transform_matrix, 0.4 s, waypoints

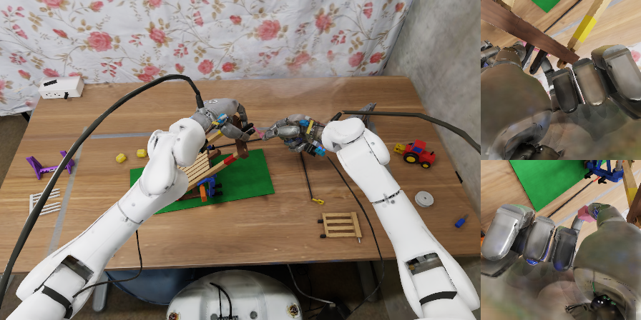R 607 -111 166, 0 85 -53, -71 37 60, 11, tips -39 -155 235, -39 -176 238, -19 -147 138, 2 -149 134, 22 -157 126. L 584 -54 221, 4 -36 -93, 99 11 0, 23, tips -71 152 225, -71 185 226, -35 155 127, -17 158 124, 2 165 116. Camera 33 -8 896, 56 -3 -83, -6 -100 0
right matrix: -0.706 -0.709 -0.004 0.607 -0.380 0.374 0.846 -0.111 -0.598 0.599 -0.533 0.166; gripper: 0.011; thumb: -0.039 -0.155 0.235; index: -0.039 -0.176 0.238; middle: -0.019 -0.147 0.138; ring: 0.002 -0.149 0.134; little: 0.022 -0.157 0.126
left matrix: -0.102 0.994 0.041 0.584 0.925 0.110 -0.363 -0.054 -0.365 0.001 -0.931 0.221; gripper: 0.023; thumb: -0.071 0.152 0.225; index: -0.071 0.185 0.226; middle: -0.035 0.155 0.127; ring: -0.017 0.158 0.124; little: 0.002 0.165 0.116

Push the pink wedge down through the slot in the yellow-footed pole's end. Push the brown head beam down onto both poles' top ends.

right matrix: -0.706 -0.708 -0.004 0.607 -0.379 0.373 0.847 -0.111 -0.598 0.599 -0.532 0.166; gripper: 0.000; thumb: -0.039 -0.155 0.236; index: -0.039 -0.175 0.238
left matrix: -0.101 0.994 0.042 0.583 0.925 0.110 -0.365 -0.051 -0.367 0.002 -0.930 0.219; gripper: 0.000
